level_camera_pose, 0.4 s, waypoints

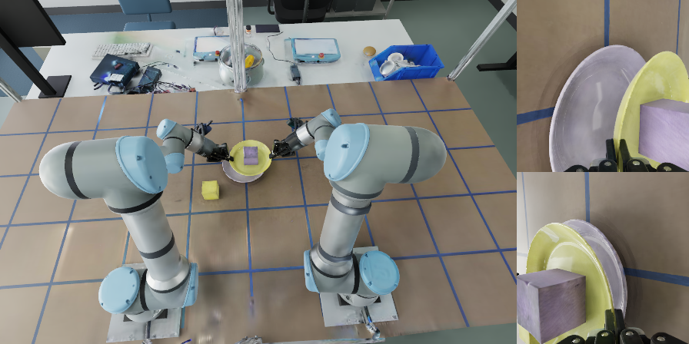R 57 960 634, -69 72 -5, 72 69 5, 4. L -123 965 621, 69 72 5, 72 -70 6, 6. Camera 1038, 0 87 50, 100 0 0
R514740409431572495572569505004 L469741405569572505572430506006

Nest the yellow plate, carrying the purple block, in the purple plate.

R506740408431572495572569505000 L461741405569572505572430506000
